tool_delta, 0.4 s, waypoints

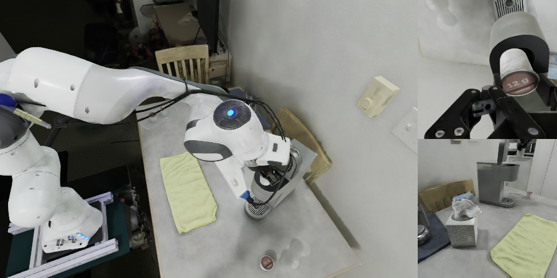R 183 586 358, 41 90 16, -42 3 91, 47. Camera 954, 0 76 65, 100 0 0

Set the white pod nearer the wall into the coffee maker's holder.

R476520538497503503460
